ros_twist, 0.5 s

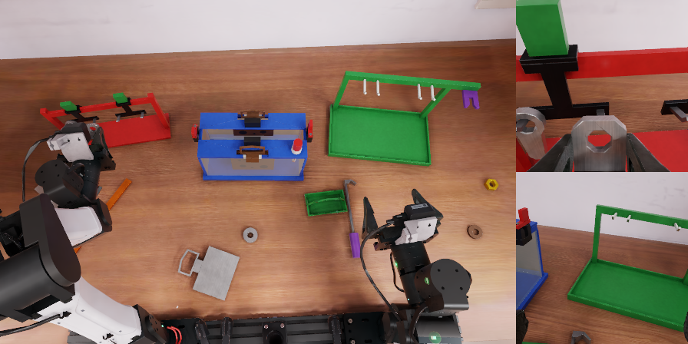R 243 -237 167, 99 9 -12, 11 -99 10, 91. L 444 400 109, 98 8 -19, 8 -100 -1, 32. Camera 72 27 797, 35 -1 -94, -4 -100 0

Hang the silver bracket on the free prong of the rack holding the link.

right_twist: {linear: {x: 0.000, y: 0.000, z: 0.000}, angular: {x: 0.00, y: 0.00, z: 0.00}}
right_gripper: {position: 0.091}
left_twist: {linear: {x: 0.030, y: 0.009, z: 0.014}, angular: {x: 0.00, y: 0.02, z: 0.05}}
left_gripper: {position: 0.000}
